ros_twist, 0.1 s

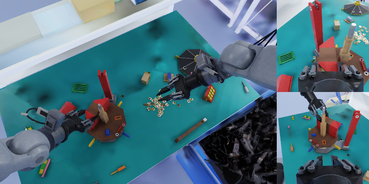R 467 -103 243, 0 72 -69, 100 3 3, 23. L 464 170 156, 55 -42 -72, -61 -79 -1, 47. Camera 167 11 906, 45 -5 -89, -12 -99 0

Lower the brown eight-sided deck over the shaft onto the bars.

right_twist: {linear: {x: 0.000, y: 0.000, z: 0.000}, angular: {x: 0.00, y: 0.00, z: 0.00}}
right_gripper: {position: 0.023}
left_twist: {linear: {x: -0.010, y: 0.000, z: -0.007}, angular: {x: 0.00, y: 0.00, z: 0.00}}
left_gripper: {position: 0.062}
